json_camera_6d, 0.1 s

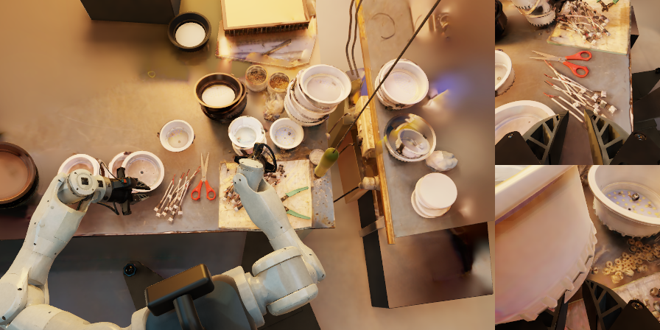R 40 -21 1443, 15 -27 95, 96 26 -8, 11. L -324 88 1284, 60 12 79, 22 93 -30, 18. Camera 1377, 0 -31 -95
{"right": {"position": [0.040, -0.021, 1.443], "rotation": [0.229, -0.927, -0.296, 0.961, 0.264, -0.082], "gripper": 0.011}, "left": {"position": [-0.324, 0.088, 1.284], "rotation": [0.771, -0.354, -0.529, 0.220, 0.928, -0.300], "gripper": 0.018}}

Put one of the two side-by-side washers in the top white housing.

{"right": {"position": [0.041, -0.023, 1.446], "rotation": [0.227, -0.927, -0.299, 0.961, 0.263, -0.083], "gripper": 0.010}, "left": {"position": [-0.324, 0.088, 1.284], "rotation": [0.771, -0.354, -0.529, 0.220, 0.928, -0.300], "gripper": 0.018}}
